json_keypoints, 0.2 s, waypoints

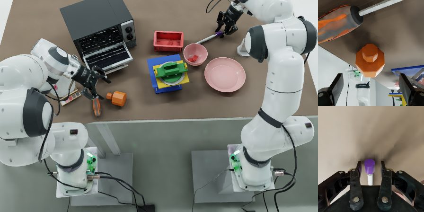R 638 -316 14, -19 38 -91, -90 -43 1, 42. L 274 251 75, -21 -68 -70, 96 -29 -1, 84. Camera -317 18 1165, 42 0 -91, -2 -100 -1
{"right": {"points": [660.9, -360.6, 122.9, 666.2, -302.2, 13.7, 610.8, -328.9, 14.1]}, "left": {"points": [299.4, 332.8, 159.5, 323.8, 236.3, 74.8, 224.4, 266.6, 75.4]}}

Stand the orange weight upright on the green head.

{"right": {"points": [660.9, -360.7, 122.8, 666.4, -302.2, 13.7, 610.6, -329.1, 14.1]}, "left": {"points": [297.8, 331.5, 158.8, 323.0, 234.9, 74.3, 223.5, 265.3, 74.0]}}
